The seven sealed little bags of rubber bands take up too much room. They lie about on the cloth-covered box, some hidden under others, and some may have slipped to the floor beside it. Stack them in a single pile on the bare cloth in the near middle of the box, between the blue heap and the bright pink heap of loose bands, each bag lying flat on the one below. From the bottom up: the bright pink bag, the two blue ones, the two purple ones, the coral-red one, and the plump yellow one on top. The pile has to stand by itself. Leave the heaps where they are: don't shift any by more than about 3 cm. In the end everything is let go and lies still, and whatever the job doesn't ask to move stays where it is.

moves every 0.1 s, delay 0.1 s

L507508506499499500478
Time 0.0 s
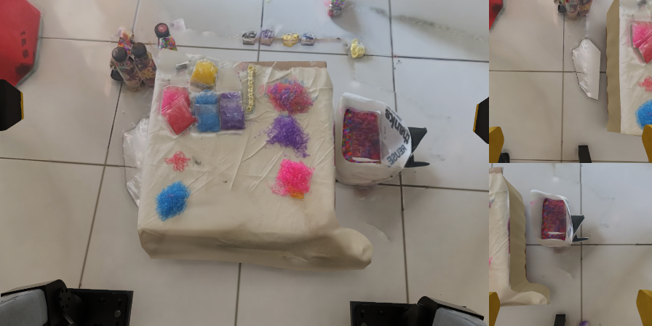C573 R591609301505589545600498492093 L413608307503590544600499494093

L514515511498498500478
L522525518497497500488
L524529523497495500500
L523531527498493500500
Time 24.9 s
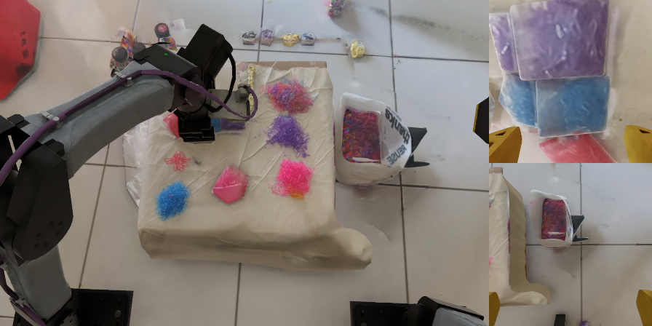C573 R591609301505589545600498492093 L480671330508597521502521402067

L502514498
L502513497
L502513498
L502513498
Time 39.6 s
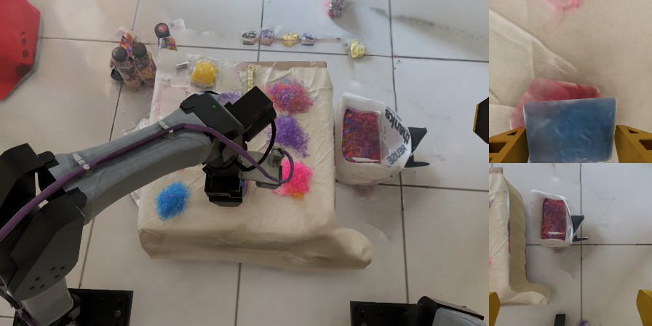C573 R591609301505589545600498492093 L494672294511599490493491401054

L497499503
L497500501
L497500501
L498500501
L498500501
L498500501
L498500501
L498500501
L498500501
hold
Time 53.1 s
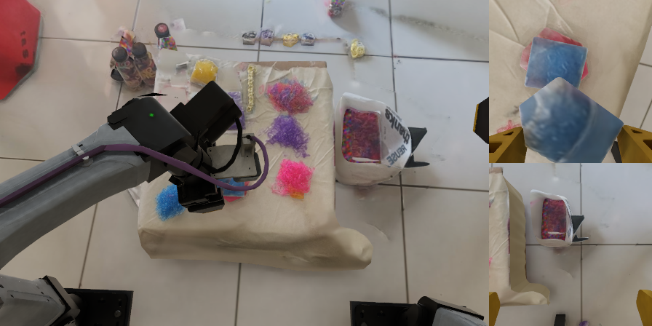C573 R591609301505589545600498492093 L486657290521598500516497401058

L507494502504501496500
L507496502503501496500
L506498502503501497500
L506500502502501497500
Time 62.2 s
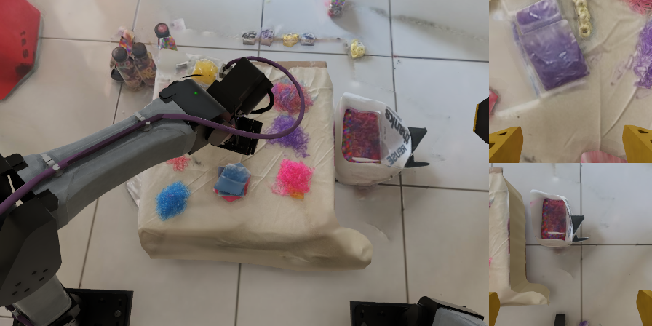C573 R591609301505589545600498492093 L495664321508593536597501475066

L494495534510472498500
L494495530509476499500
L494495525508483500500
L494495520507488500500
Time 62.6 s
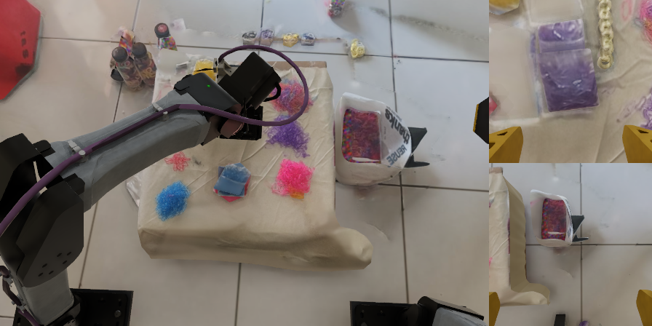C573 R591609301505589545600498492093 L495666327502591540600500496066

L494496518507492501500
L495497518507494501500
L496499518507495501500
L495498516506496502500
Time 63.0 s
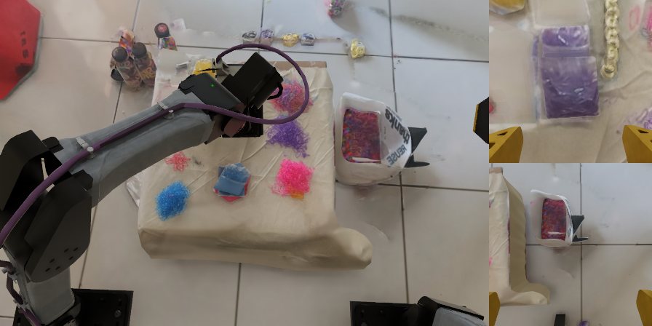C573 R591609301505589545600498492093 L495667328501591541600499499066

L494496515506496502500
L493495514505496502500
L494495514505496502500
L493495514505497502500
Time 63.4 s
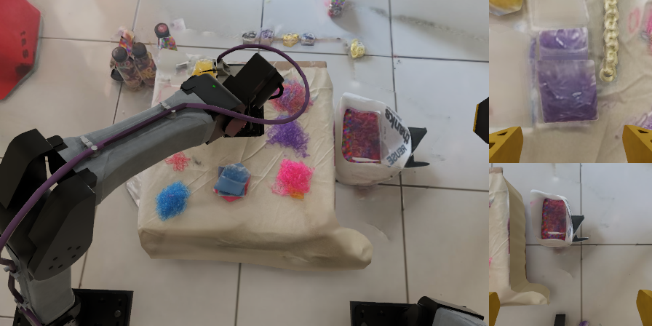C573 R591609301505589545600498492093 L496668328501591542600498500066

L493494514505497502500
L493493514505497502500
L493493513505497502500
L494494513505497502500
L493494513505497502500
L493494513505497502500
L493494513505497502500
L493494513505497502500
L493494513505497502500
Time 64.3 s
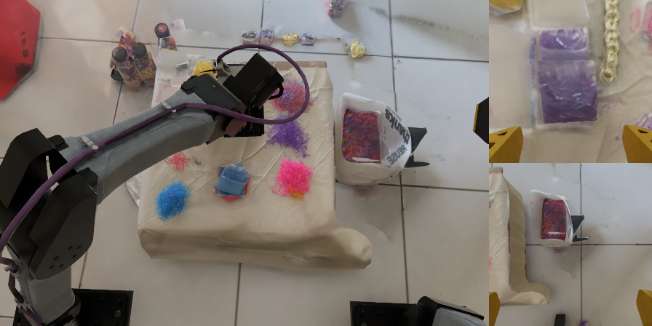C573 R591609301505589545600498492093 L495668329501591542600499501066

L494494512505497502500
L497495509504498502500
L500496506
L502496504
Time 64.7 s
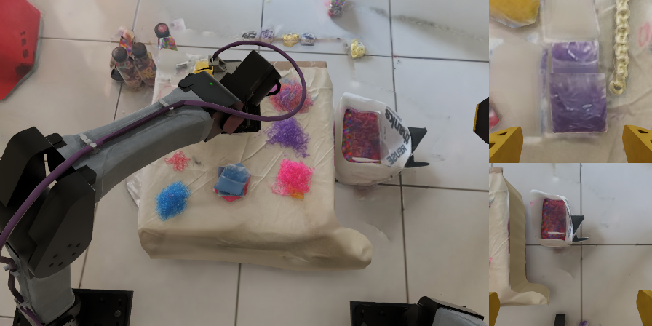C573 R591609301505589545600498492093 L493668331498590544600501503066

L502495504
L503495503
L503495503
L503495503
L503495503
L503495503
L503495503
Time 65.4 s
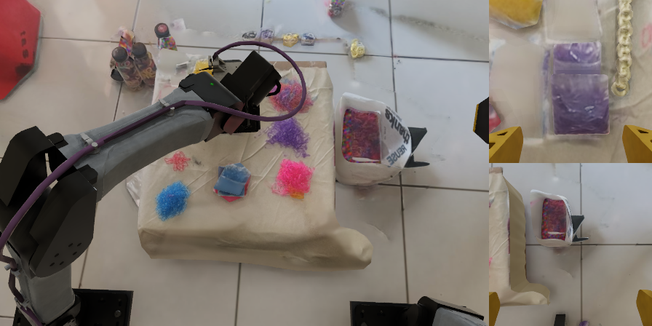C573 R591609301505589545600498492093 L493668331498589545600501503066

L503496502
L502498501
L501500500
hold
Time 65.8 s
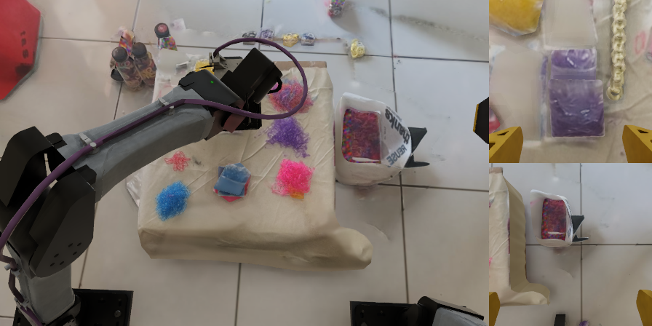C573 R591609301505589545600498492093 L494667332498589546600500503066

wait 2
L501509500
L501516502
L501517502
L501518502
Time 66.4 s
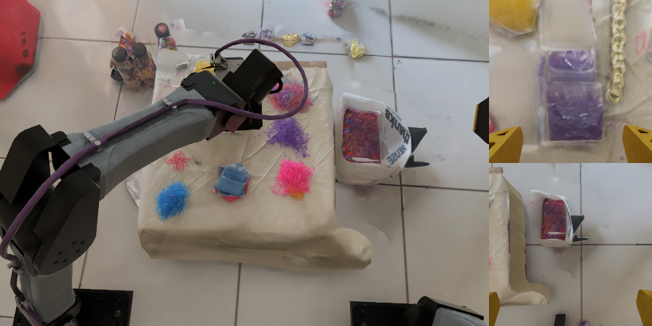C573 R591609301505589545600498492093 L495669333498589546600500503066

L499517501
L498517500
L497516499
L496516498
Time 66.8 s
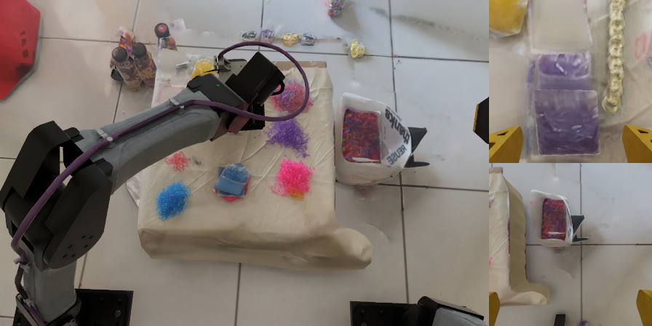C573 R591609301505589545600498492093 L496672334499588547600499503066

L495517497
L495518497
L494517496497501502500
L494516495497501502500
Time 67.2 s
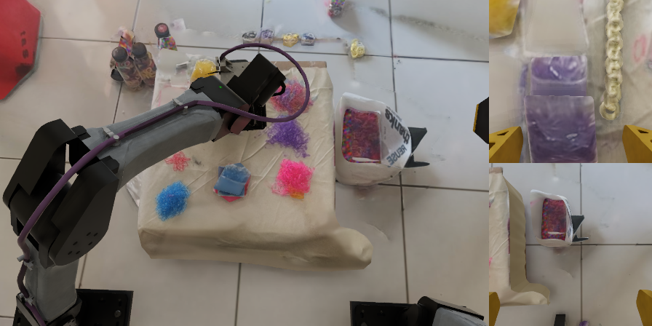C573 R591609301505589545600498492093 L497674335500588548600499503066

L493514495497501502500
L493512495498500502500
L493512494497500502500
L493512494497501502500
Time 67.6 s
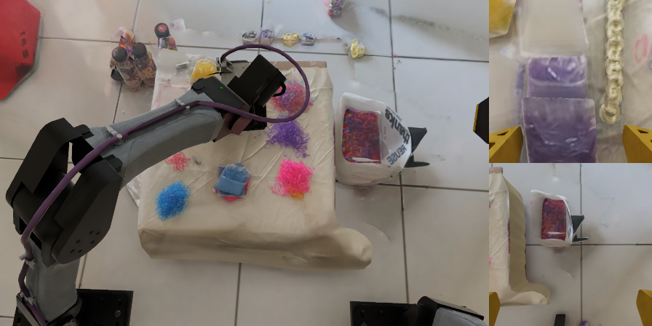C573 R591609301505589545600498492093 L497674335500588548600498503066

L493512494497501502500
L493512494497501502500
L493512494497500502500
L493512494497500502500
L493512494497501502500
L493512494497501502500
L493511494497501502500
L493512493497501502500
L492512494497500502500
L492512493497501502500
L492511494497501502500
L492511494497501502500
L493510494497501502500
L493510494497501502500
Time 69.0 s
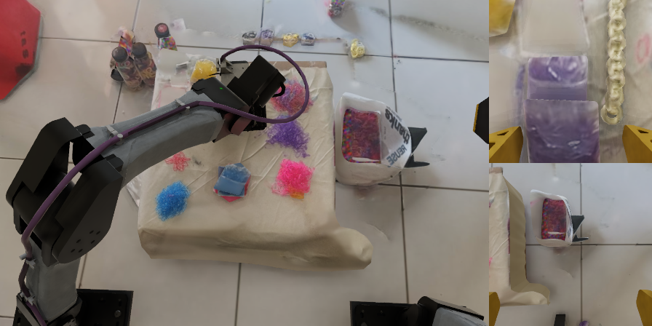C573 R591609301505589545600498492093 L497675336500588548600498503066

L493510494497501502500
L493510494497501502500
L493510494497501502500
L494509494497501502500
L497506496
L500503497
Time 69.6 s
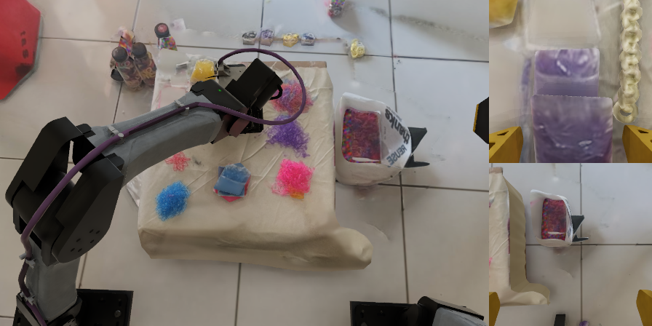C573 R591609301505589545600498492093 L495677335498589546600500504066

L500502498
L500502498
L500502498499501500495
L501502498499501500495
L500502498499501500494
L500502498499501500494
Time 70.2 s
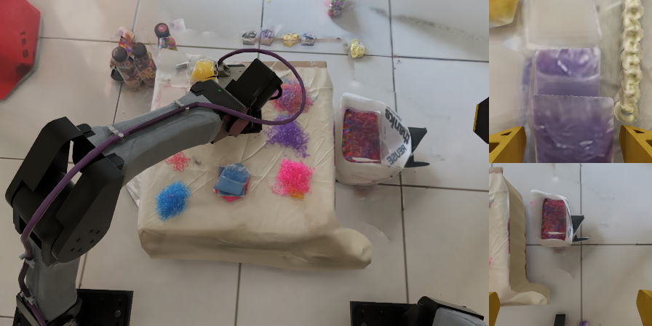C573 R591609301505589545600498492093 L495677335498589546600500504060

L500502498499501500494
L500502498499501500494
L501502498499501500494
L501501498499501500494
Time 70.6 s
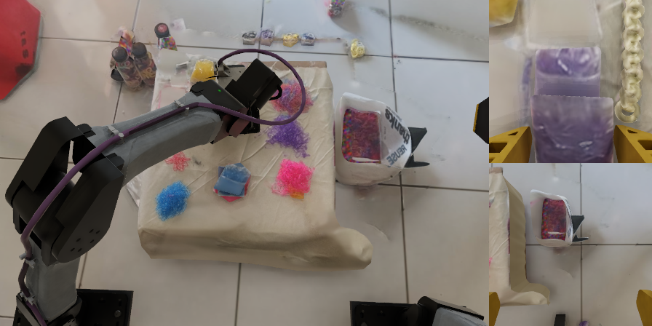C573 R591609301505589545600498492093 L495677334498589546600500504052

L501501498499501500494
L501501498499501500494
L501501498499501500495
L501501498499500500495
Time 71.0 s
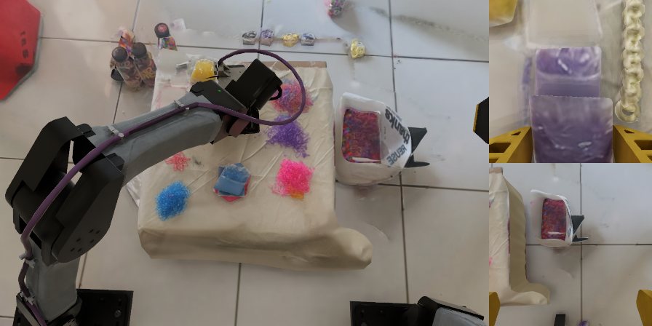C573 R591609301505589545600498492093 L495677334498589546600500503050

L501491498499500500507
L501481498
L500463492496503500500
L499445486493505500500
L498435471491507499500
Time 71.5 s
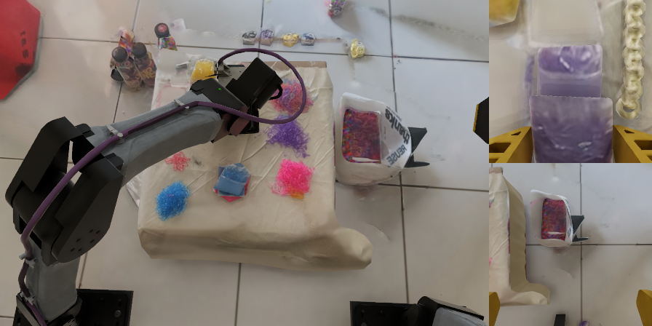C573 R591609301505589545600498492093 L495675333497590543600503502050

L495430456489508499500
L495442460492507498500
L496452458492507499500
L497462455491507499500
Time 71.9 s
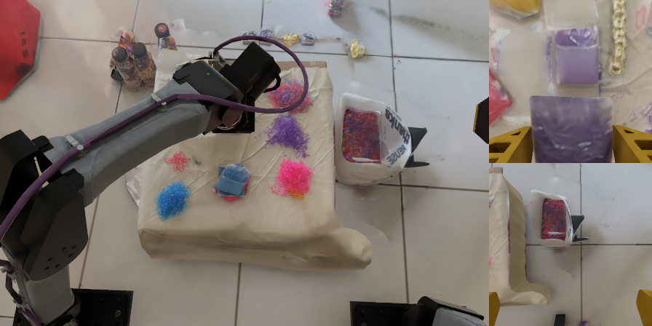C573 R591609301505589545600498492093 L493662327499593537600502498050

L496466451490507500500
L494464447490507499500
L491465443489507499500
L489468443489507500500
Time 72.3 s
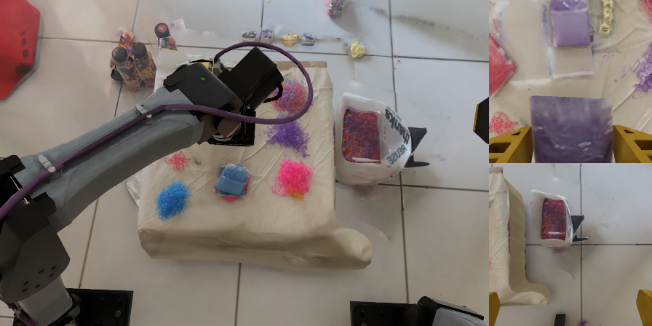C573 R591609301505589545600498492093 L493655315501595530600502490050

L489472442488507500500
L490476443488506501500
L490480446489506501500
L491483458491504501500
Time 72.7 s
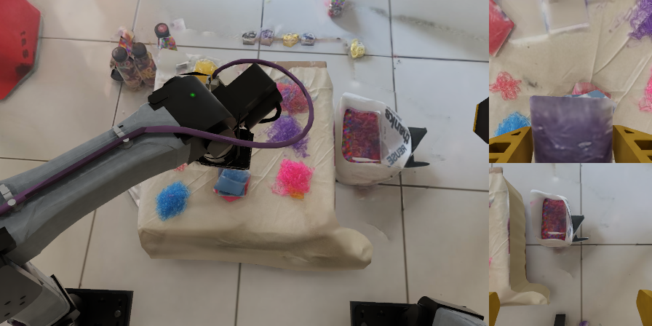C573 R591609301505589545600498492093 L492651303502597523599502484050

L493491468492502500500
L496497476493501500500
L498501479493501500500
L500501480494502499500
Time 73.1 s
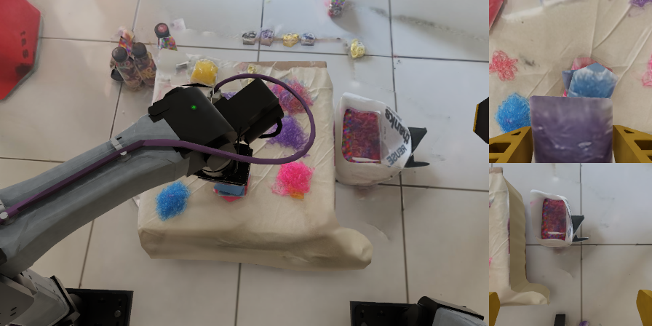C573 R591609301505589545600498492093 L491652297501599517598503480050

L501499483495501499500
L501500486496501499500
L503500490497500498500
L504502492
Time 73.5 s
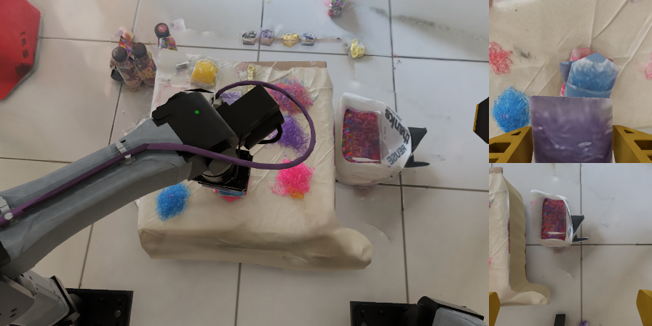C573 R591609301505589545600498492093 L490653295500599514598503479050

L505504493
L506504494
L504503494
L503502493
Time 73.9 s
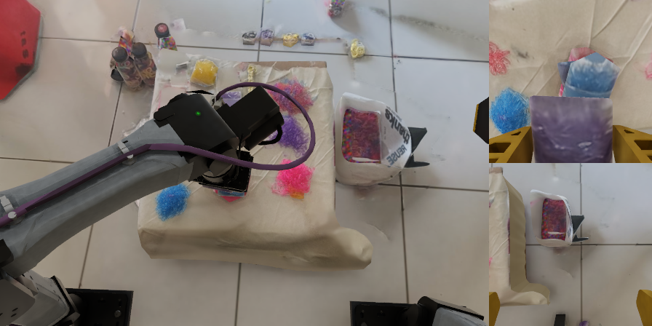C573 R591609301505589545600498492093 L491654295501599514598502479050

L503500492
L503500492
L502500492
L502500492
L502500492
L502500492
L502500492
L502500492
L502500492
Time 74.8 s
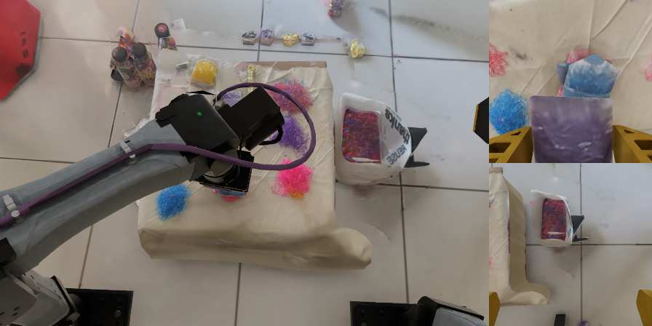C573 R591609301505589545600498492093 L491655295501599514598502479050

L501500492
L501500494
L500499496
L499499498
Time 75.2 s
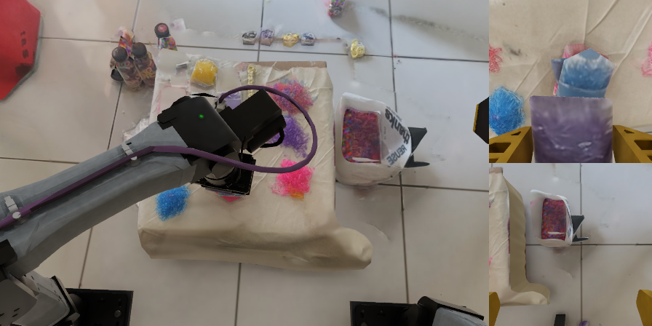C573 R591609301505589545600498492093 L492655294502599513598501479050

hold
hold
hold
hold
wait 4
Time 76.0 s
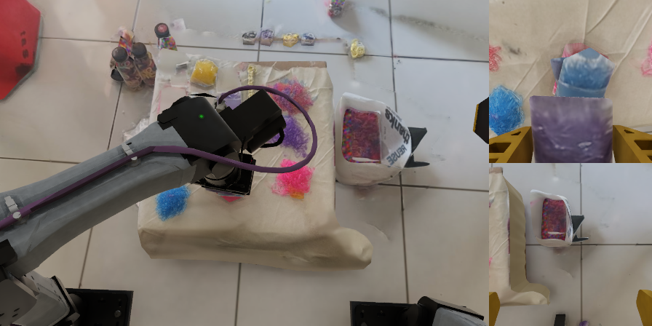C573 R591609301505589545600498492093 L492655294502599513598501479050

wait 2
L502509502
L505518505
L506520506
L508522509
L509520509
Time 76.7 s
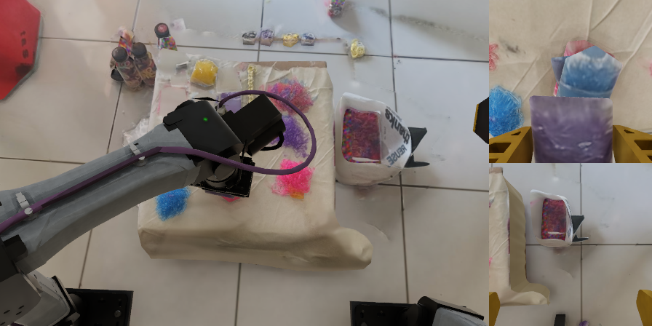C573 R591609301505589545600498492093 L492659294500599511598502479050

L509518509
L508515509
L507513508
L506512507
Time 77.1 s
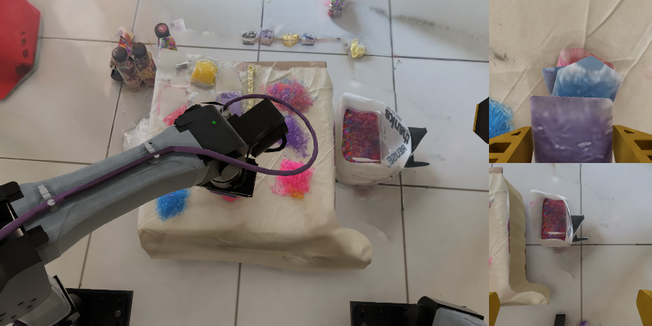C573 R591609301505589545600498492093 L493663295501599511598502479050

L505513507
L505512507
L504511507
L504510506
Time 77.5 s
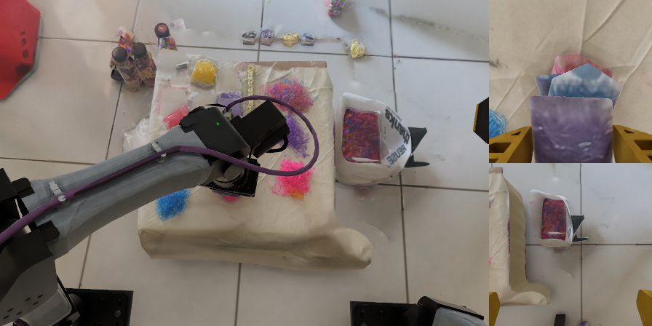C573 R591609301505589545600498492093 L494666295501599512598502479050

L503508505
L503507504
L502506504
L502506504
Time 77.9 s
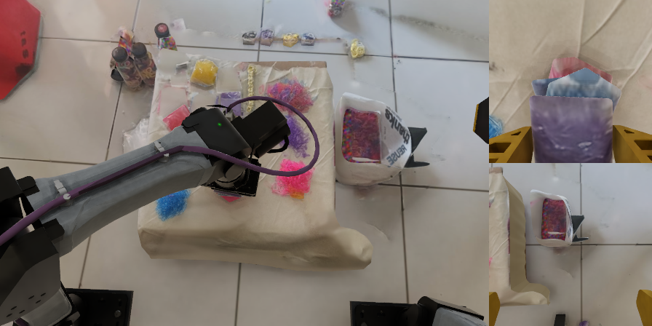C573 R591609301505589545600498492093 L495666296501599512598501479050

L502506505
L502506504
L502506504
L502505504
L501505504
L501505504
L501505504
L502505504
L502505504
L502504503
L502503503
L501503503
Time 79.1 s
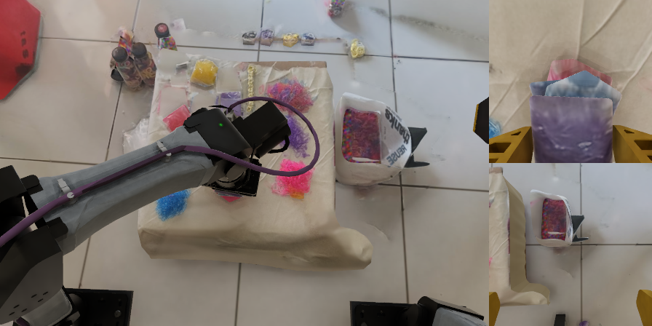C573 R591609301505589545600498492093 L495667296501599512598501479050

L501503503
L501503503
L501503503
L501503503
L501503502
L501502502
L501502502
L501502502
L501502502
L501502504
L502501506
L502499506
